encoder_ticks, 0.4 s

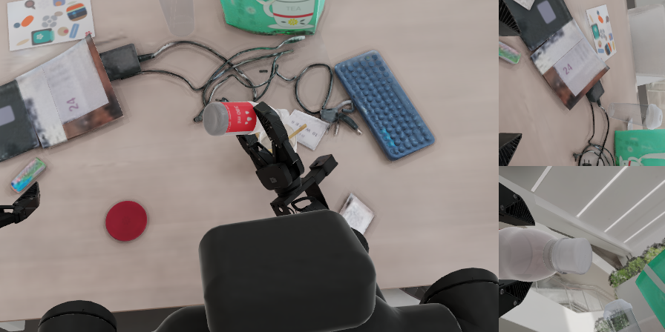R joints 13 -2 14 -98 -107 27 32, 442 1 228, 77 41 49, 19 59 -79, 61. L joints 21 23 45 -131 3 55 -64, 370 444 177, 76 -31 -57, -36 -93 3, 108. Camera 19 29 1079, 35 -3 -94, -8 -100 0
2200,2030,2208,931,827,2355,2416,61,2288,2305,2556,554,2084,2672,1325,108

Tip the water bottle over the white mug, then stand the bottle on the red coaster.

2197,2018,2222,931,816,2342,2418,20,2288,2305,2556,554,2084,2672,1325,108
